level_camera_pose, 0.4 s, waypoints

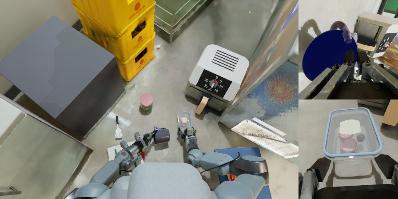R 240 1421 362, -7 62 78, 100 0 8, 82. L 36 1331 306, 68 36 64, 7 -90 43, 7. Camera 1449, -1 93 37, 100 1 0
R560855340493562578600500508082 L509833327568536564507410543007

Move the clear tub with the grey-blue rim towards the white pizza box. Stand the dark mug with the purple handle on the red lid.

R560855340493562578600500508041 L509831327568536564507410543000
